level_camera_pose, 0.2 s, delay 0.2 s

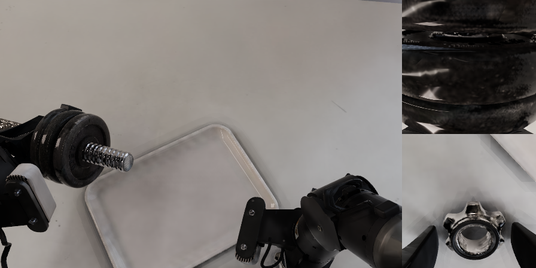R 138 632 140, 0 100 -1, 29 1 96, 64. L -207 497 275, 42 29 86, 11 92 -37, 23. Camera 647, 0 88 48, 100 0 0
R534658285500600499529501596064 L448624319542529586511592463023

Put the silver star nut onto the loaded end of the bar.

R534658285500600500529501596034 L449619319545520587516594470000
